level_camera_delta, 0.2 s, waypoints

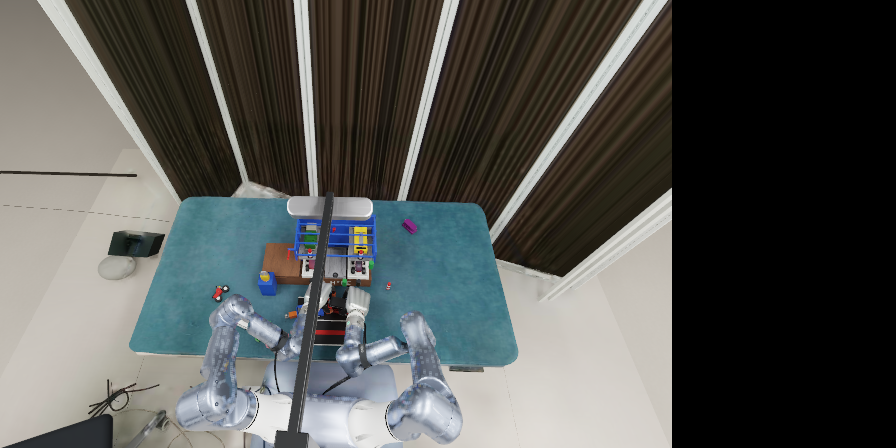R 25 1218 482, -70 68 21, 28 -1 96, 33, tips -22 96 109, -39 123 133, -34 77 77, -48 82 64, -65 80 58. L -12 1236 489, 48 88 -8, 19 -1 98, 41, tips -5 95 121, 12 127 148, 13 82 72, 32 78 72, 49 80 66. Camera 1273, 0 82 57, 100 0 0

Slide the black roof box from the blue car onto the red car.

R498501496499498502485t500500500i500500500 L502500494499502498485t500500500i500500500
